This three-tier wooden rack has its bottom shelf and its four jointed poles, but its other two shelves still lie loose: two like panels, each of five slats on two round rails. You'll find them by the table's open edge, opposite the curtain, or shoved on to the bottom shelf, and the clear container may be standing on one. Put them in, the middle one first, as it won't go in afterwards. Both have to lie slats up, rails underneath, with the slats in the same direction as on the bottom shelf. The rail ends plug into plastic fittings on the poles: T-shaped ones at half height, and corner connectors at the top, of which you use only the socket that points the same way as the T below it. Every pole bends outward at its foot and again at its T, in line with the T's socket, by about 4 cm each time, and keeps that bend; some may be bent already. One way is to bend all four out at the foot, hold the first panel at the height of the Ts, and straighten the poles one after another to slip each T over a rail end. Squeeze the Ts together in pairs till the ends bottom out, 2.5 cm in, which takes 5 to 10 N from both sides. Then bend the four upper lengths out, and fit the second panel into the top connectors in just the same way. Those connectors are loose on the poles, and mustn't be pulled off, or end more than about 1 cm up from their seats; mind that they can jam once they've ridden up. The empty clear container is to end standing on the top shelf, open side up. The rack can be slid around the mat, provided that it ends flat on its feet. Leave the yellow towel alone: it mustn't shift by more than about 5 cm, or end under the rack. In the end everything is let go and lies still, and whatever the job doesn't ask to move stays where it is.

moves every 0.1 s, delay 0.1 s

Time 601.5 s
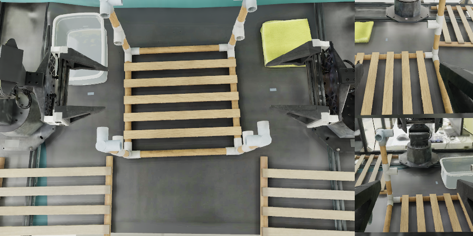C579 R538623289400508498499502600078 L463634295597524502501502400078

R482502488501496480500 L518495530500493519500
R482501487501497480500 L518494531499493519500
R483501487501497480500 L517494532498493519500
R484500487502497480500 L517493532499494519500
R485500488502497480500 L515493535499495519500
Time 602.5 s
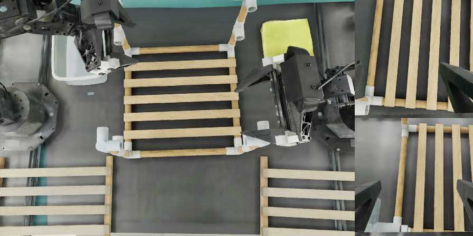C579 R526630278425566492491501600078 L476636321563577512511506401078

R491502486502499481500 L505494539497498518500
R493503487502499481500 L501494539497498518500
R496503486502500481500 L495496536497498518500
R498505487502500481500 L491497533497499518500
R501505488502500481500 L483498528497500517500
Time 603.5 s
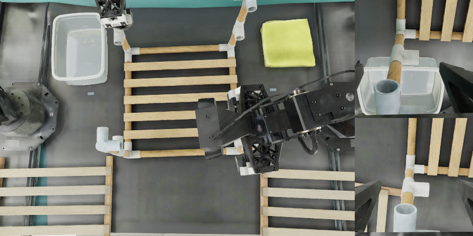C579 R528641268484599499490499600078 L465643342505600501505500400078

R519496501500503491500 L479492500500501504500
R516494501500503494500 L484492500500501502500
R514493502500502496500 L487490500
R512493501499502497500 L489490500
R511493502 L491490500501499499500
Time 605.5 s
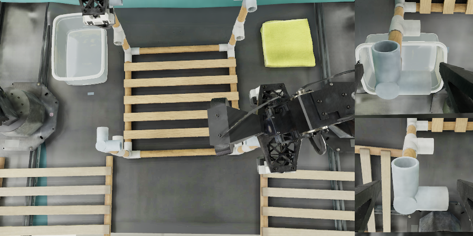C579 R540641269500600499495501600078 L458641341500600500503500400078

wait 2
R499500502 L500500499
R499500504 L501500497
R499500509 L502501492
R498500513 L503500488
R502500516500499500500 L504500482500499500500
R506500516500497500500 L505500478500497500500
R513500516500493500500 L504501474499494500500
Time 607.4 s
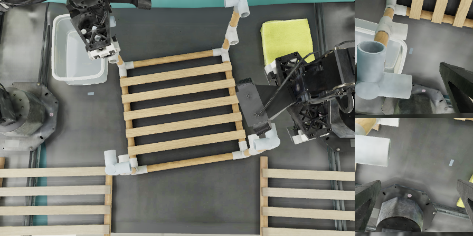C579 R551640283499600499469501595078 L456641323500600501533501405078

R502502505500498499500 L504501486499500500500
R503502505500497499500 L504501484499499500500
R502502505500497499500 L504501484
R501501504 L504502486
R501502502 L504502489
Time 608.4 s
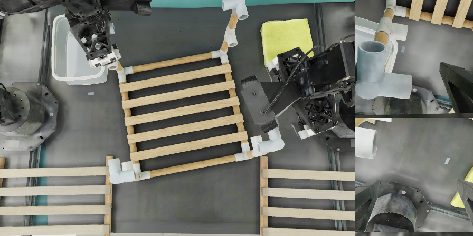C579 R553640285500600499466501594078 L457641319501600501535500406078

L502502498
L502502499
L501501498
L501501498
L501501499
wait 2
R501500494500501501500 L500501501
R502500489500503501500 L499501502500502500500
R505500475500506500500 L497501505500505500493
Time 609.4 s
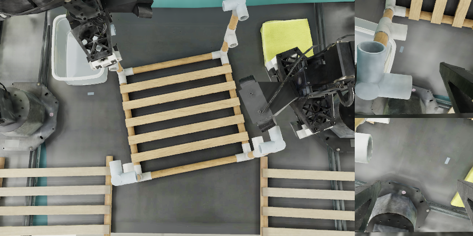C579 R552641284500600499468501595078 L457641319500600500534500406078

R508500464500508500500 L496501508500507500493
R509500460500507500500 L494501511500507500490
R508500463500507500500 L492501513500506500493
R506500476500504500500 L493500512500503500500
R498499485500502500500 L492499513501502500494
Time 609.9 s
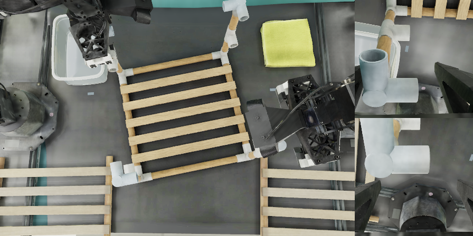C579 R555641271500600499479501598078 L456642319500600499522499403067

R491499488 L491499515501503500495
R486499490500501501495 L491499515
R485497491500500501495 L492498513
R486497493 L493498511
R488497495 L493497511
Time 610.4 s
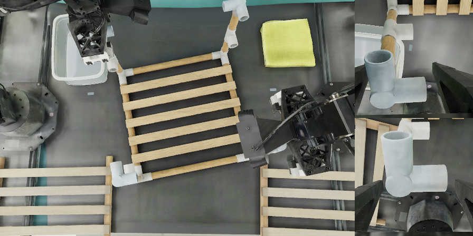C579 R550642267501600500481501598074 L456642321500600498517498401063

R491497495 L494497511
R491497496 L495498508
R491496496 L497499505
R490496496 L498500502
R492496497 L499500502
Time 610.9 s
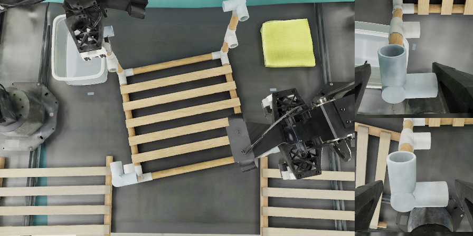C579 R547642266502600500481500598074 L454642323500600499519499402063

R495496498499500502488 L499500500500501500491
R497496499499500502488 L499500500500501500491
R498496499500500502479 L500500500500500500486
R498497499500500501485 L500500501500500500490
R498497498499500501492 L500500500500500500494
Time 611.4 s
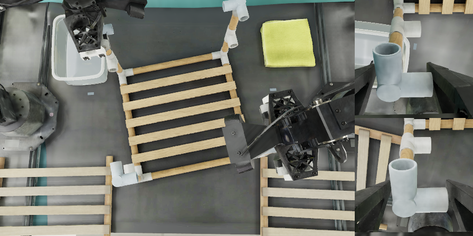C579 R546642266501600500481501598052 L454642323500600499518499402048

R499497499
R499498500
hold
R500500500500500500491 L501500500500500500494
R500500500500500500491 L500500501500500500494
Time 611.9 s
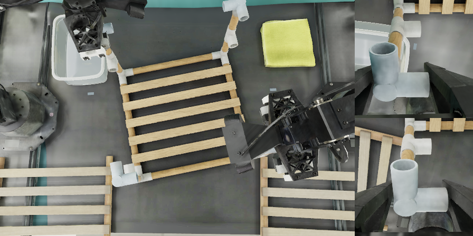C579 R546641266500600499481501598046 L454642323500600499518499402045

R500500500500500500493 L500500500500500500494
R500500500500500500494 L500500500500500500505
R500500500500500500494
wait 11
R501500502 L500500499500499500500
R503500504500498500490 L500500498500498500500
R508500510500496500490 L499500494500495500500
R512500515500494500490 L498500491500493500500
R516501521501492500490 L499500486500492500500
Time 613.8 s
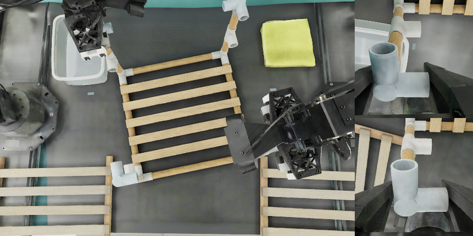C579 R547641268500600498476501597046 L453642323500600499524499403045

R519502525501491499490 L499500483500490500500
R520502528501489499490 L499500479500489500500
R520502530501488499490 L499500477499488500500
R519502531501488499490 L499500475499488500500
R518502532501487499490 L500500474499488500500
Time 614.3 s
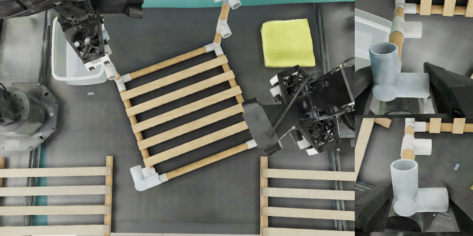C579 R554640279499600498458501591046 L452642316500600500542500409045

R516502532501487499490 L501500472499488500500
R514502532501488499490 L500500471499488499500
R512502531501488499490 L501500470499488499500
R510502530501487499490 L501500470499488500500
R507502530500487499490 L502500469499488500500
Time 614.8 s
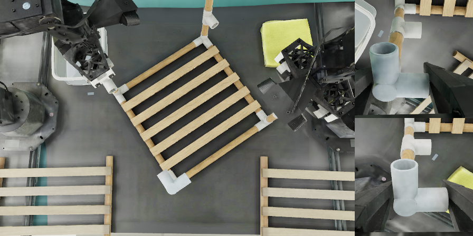C579 R559640291500600499441501580046 L452642307500600500559500420045

R505502529500487499490 L502500468499488500500
R503502528500488499490 L502500468499488500500
R501502527500487499490 L502500467499488499500
R497502527500487499490 L503500468499488499500
R494502528500487499490 L503500468499488500500
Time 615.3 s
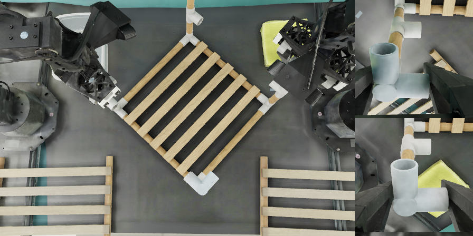C579 R560640304500600499424501565046 L452642295500600500576500435045

R492502527500487499490 L503499469500488500500
R490502527500487499490 L505499469500488500500
R489502526500487499490 L507500469500488500500
R488502526500487500490 L508499469499488500500
R486502526500487500490 L509499468499488500500
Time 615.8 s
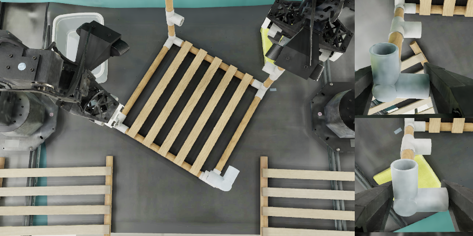C579 R556641317500600499411501545046 L453642282500600501589500455045

R484501525500487500490 L510499469499488499500
R483502524500487499490 L511499469500488499500
R483502523500487499490 L511499469500488499500
R481502522500486499490 L513499470499488500500
R480501521500486500490 L513499471499488500500
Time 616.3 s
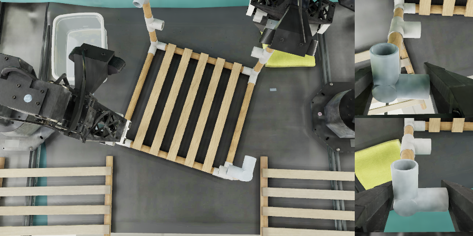C579 R550641326500600499404501527046 L456642271500600501596500473045

R487501513500492500490 L510498479500493499500
R488502511500493500490 L509499481500494499500
R488501511500492500490 L510499482500493499500
R487501511499492499490 L511498482500493499500
R492501506499495499490 L507498486500497499500
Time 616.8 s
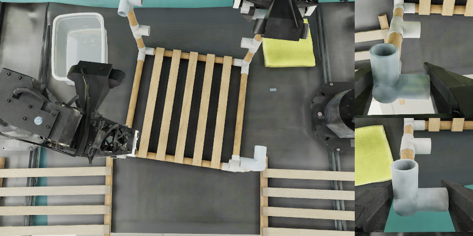C579 R543641334501600500401501511046 L461642263500600501599500490045

R494501504499496500490 L506498489500498499500
R493500504500495500490 L506498489500498499500
R493501505500495500490 L507498488500497499500
R493501504499495500490 L507498488500497499500
R494501504499496500490 L506498489
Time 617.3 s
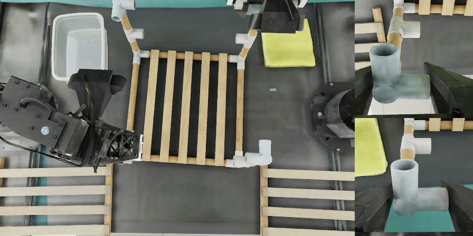C579 R540641336501600500400501504046 L463642261500600501600500496045

R494501503499497500490 L505498490500498499500
R494501503500497500490 L505498489500498499500
R496501501 L504498491
R498501499 L503498493
L502498494
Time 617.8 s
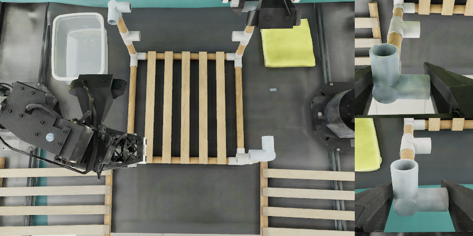C579 R539641338500600500400500501046 L464642259500600501600500500045

L502498494
L502498494
R499501498 L501498494
L501498495
L500499496
L500499498
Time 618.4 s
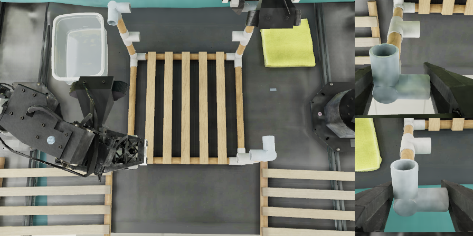C579 R539641338500600500400500501046 L464642258500600501600500500045

L500498498
L500498499
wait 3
R500500500499500499508 L499498499499500500514
L499499500
L499501502500499500495
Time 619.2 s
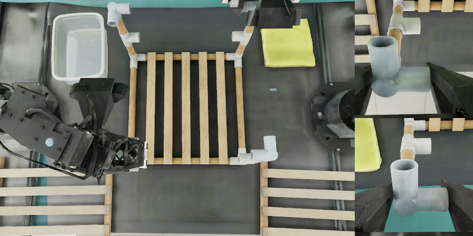C579 R539641338501600499400501501046 L464642257501600500600499498056

L500501504501499500487
L500502504501499501492
L499502503
L499502503
L500502502
R500500500500499501514 L500502502500499501513
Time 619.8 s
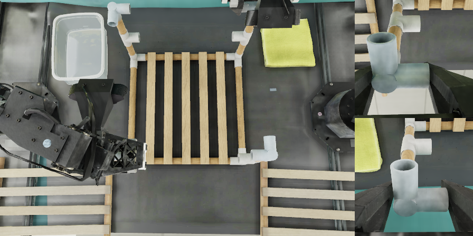C579 R539641338501600499400501501046 L464641257501600500600499498045

R500500500500499501511 L500501502500499500513
R501500500501500500506 L500502502500499500508
R502500500 L500502501
R502500500
R502500500
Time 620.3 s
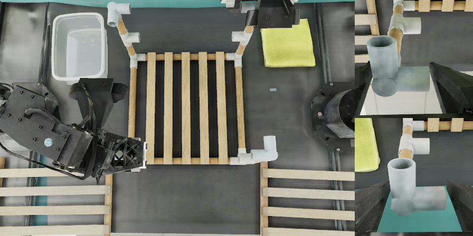C579 R538641338500600499400500500057 L464642257501600501600499499057

R502499500500501500514 L500499499500500500515
R502500500500501500514 L499499498500501500515
R510500501500500500514 L500499490499503500513
R518500501499500499508 L501500482499506500506
R530502503500501500505 L499501472499511500500
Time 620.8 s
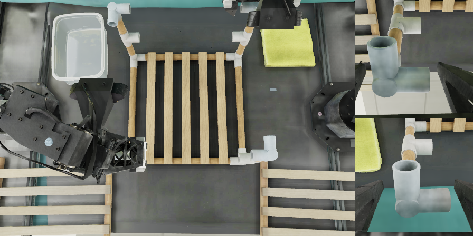C579 R541641337501600499400501500077 L464642256501600500600499498076

R537505503 L497502463499515500500
R532506503 L497502467499513500500
R532509502 L494506469499514499493
R535513502 L490509470499516499493
R532512502 L489510473500515500495
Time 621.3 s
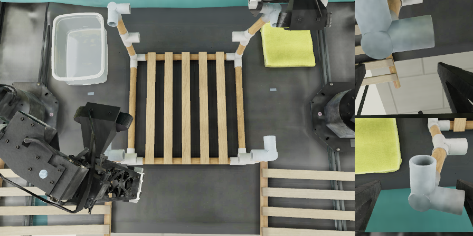C579 R555644338500600500400500501078 L462643244501600498598498479070

R533515502 L483515474501516501494
R534519501 L480519476501518501494
R529517501 L482517479501516501500
R525515502 L479518480501517500495
R523515501 L475521479501519500495
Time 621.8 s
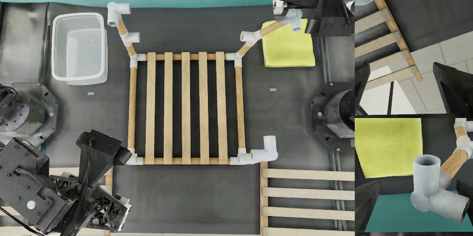C579 R568649338499600500400499501078 L455650236500600499591500457063

R516512501 L479516483500515500500
R509508501 L478516483501516500494
R504506501 L475519483501518500495
R503504501 L479515485500515499500
R499504501 L477516484500516499495
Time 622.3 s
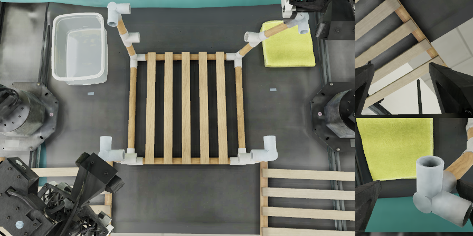C579 R572652338499600500400499501078 L445659229499600500578501437056

R496503502 L475519484500518499495
R496503502 L479516487500515500500
R493503502 L476517485500517500494
R490502502 L473520485500519500494
R490501501 L478516487500515500500
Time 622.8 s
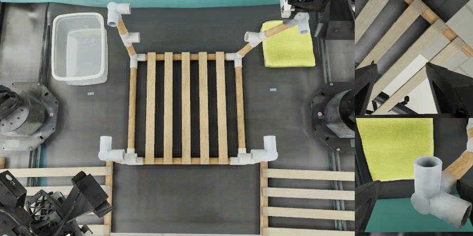C579 R571652338500600500400500502078 L436666225499600500561501421047

R492501501 L475518486501516500500
R495500502 L472522485501518500500
R496500502 L477519488501515500500
R496501502 L475520487501516500495
R496501502 L473524486501518500495
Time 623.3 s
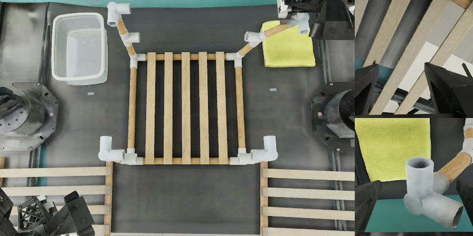C579 R570652338500600500400500502078 L427673220500600500543500410044

R497501502 L478520489501515500500
L475521488500517500500
L475522489500517500500
L477520490500515500500
L478518490501513500500
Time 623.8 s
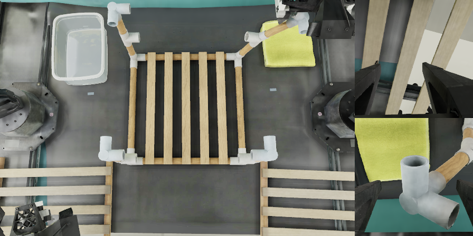C579 R569653338500600499400500502078 L417681216500600500521500402042

L481516492501512500500
L483515494501511500500
L486512495501509500500
L488511496501508500500
L490509496501507500500
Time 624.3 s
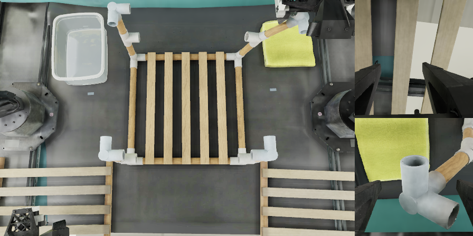C579 R569653338500600499400500502078 L412686213500600500509500400042

L491509497501506500500
L491508497500506500500
L490508498501506500500
L490508498501506500500
L492507498501505500500
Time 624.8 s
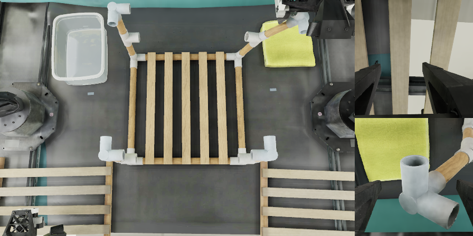C579 R569653338500600499400500502078 L409688212500600499503499400042

L495505499501503500500
L497504500
L497503500
L497503500
L497503500
L497502500
L498502500
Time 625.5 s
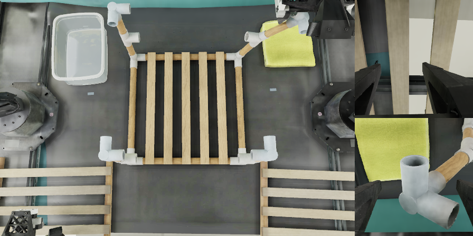C579 R569653338500600499400500502078 L408689212500600500501500400042

hold
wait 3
L500504501
L500507501
L500512502
L500514502
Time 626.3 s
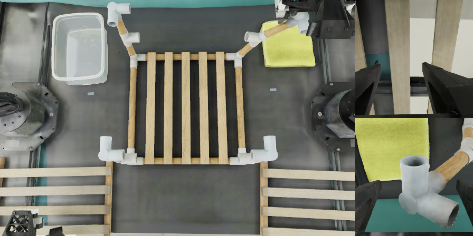C579 R569653338500600499400500502078 L408692212500600500500500400042

L501513502
L501509501
L501509501
L501511501
L501512501
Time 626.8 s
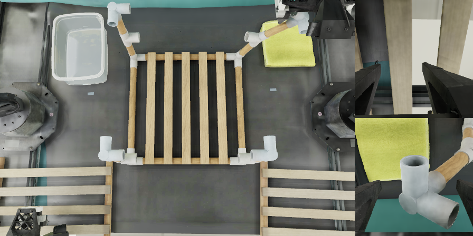C579 R569653338500600499400500502078 L407696213500600500500500400042

L500512501
L501509500
L501506500
L501503501
hold
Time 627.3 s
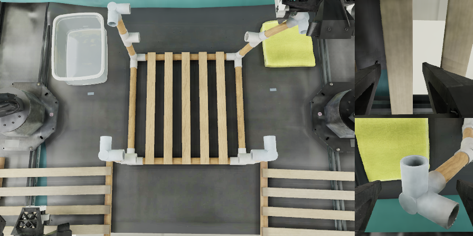C579 R569653338500600499400500502078 L407700213500600500500500400042

hold
hold
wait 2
L500500500499500500460
L500500500499501500460
L500500500500500500473
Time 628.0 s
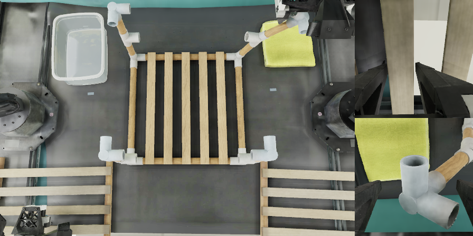C579 R569653338500600499400500502078 L407700213500600500500500400022

L500499500500500500479
L500500500500500500479
L500500500500500500479
hold
hold
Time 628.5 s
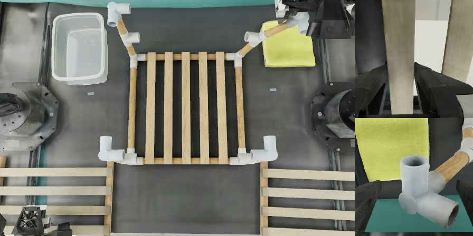C579 R569653338500600499400500502078 L407700213500600500500500400022

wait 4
L500496500
L500491500
L500482499
L501473497
L502474496
L502477494
L502485494
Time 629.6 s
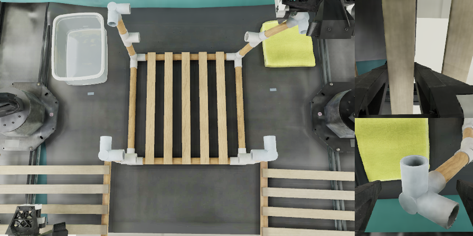C579 R569653338500600499400500502078 L407694215500600502499502400022

L503490493
L503493493
L502494494
L502494494
L502494494
L502494495
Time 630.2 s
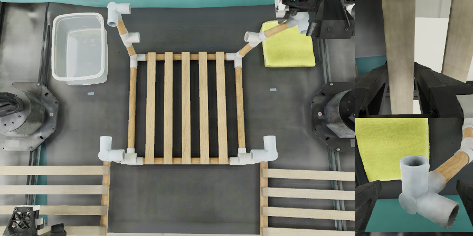C579 R569653338500600499400500502078 L407692214500600501499501400022

L501496497
L501498498
hold
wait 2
R500498496499500499500
R499497492
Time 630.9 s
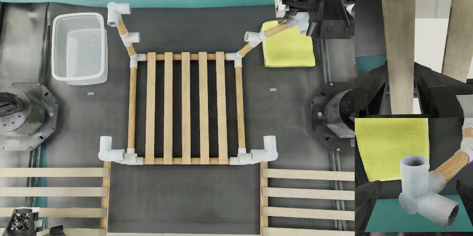C579 R569652338501600499400501502078 L407691213500600500499500400022

R498494482500501499500 L501499500500501500490
R497491475500502499500 L501496499500502500490
R494488467500503499500 L504487497501506500490
R493488462499503499500 L506478495502509499490
R494492471 L506480495502507499490
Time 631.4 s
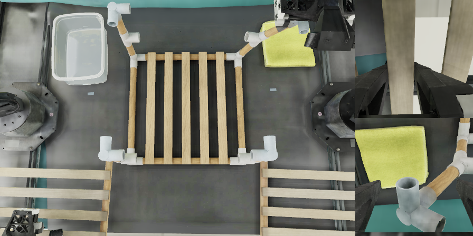C579 R566648328501600499400501506078 L408688212500600501493501400022

R491491471500501499500 L507479497502507499490
R487489470500503499500 L509476497502509499490
R483487465500502500500 L511472497502510499490
R482487464 L514470500503509498490
R481488464500501501500 L515470502503509498490
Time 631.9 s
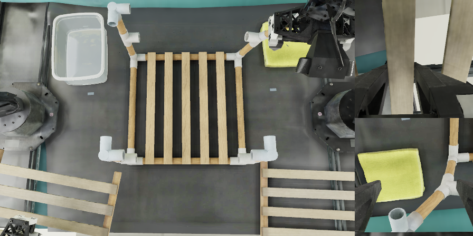C579 R560643314502600499401502510078 L412677210502600505479506402022

R480489463 L516469503503509498490
R486493473 L512478502502506498490
R487494472 L514477503501506498490
R485495469 L515475505502508498490
R482495463 L518470506502509498490
